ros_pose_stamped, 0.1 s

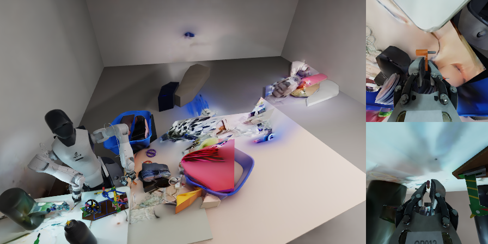R 356 -138 111, 24 -37 -90, 84 55 0, 8. L 379 363 99, 0 0 -100, -91 -42 0, 5. Camera 1532 217 1658, -66 42 -62, 53 85 0
right_pose: {position: {x: 0.3559, y: -0.1378, z: 0.1115}, orientation: {x: 0.463, y: 0.857, z: -0.109, w: 0.198}}
right_gripper: {position: 0.0076}
left_pose: {position: {x: 0.3790, y: 0.3630, z: 0.0985}, orientation: {x: 0.841, y: -0.541, z: 0.001, w: 0.001}}
left_gripper: {position: 0.0050}

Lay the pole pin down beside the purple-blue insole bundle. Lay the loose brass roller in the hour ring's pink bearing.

right_pose: {position: {x: 0.3562, y: -0.1369, z: 0.1136}, orientation: {x: 0.462, y: 0.857, z: -0.108, w: 0.200}}
right_gripper: {position: 0.0000}
left_pose: {position: {x: 0.3791, y: 0.3631, z: 0.0986}, orientation: {x: 0.841, y: -0.541, z: 0.002, w: 0.001}}
left_gripper: {position: 0.0000}
